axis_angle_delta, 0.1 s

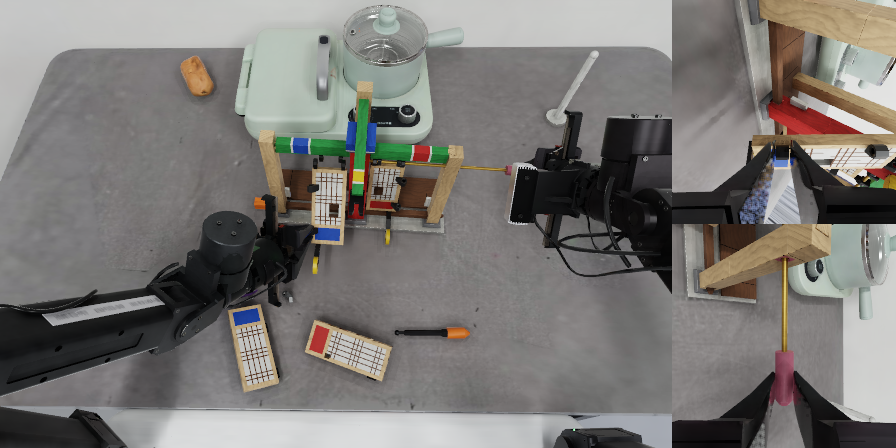R 379 -264 179, 69 21 -69, 71 -5 70, 14. L 324 50 91, 68 -54 -49, 57 -3 82, 10. Camera -2 -1 702, 49 1 -87, 1 -100 0

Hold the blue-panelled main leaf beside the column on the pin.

right position: 0.0 0.0 0.0; rotation: -0.36 0.79 0.50 0.1; gripper: 0.0
left position: 0.5 0.0 -0.3; rotation: 0.04 0.79 -0.61 0.9; gripper: 0.0
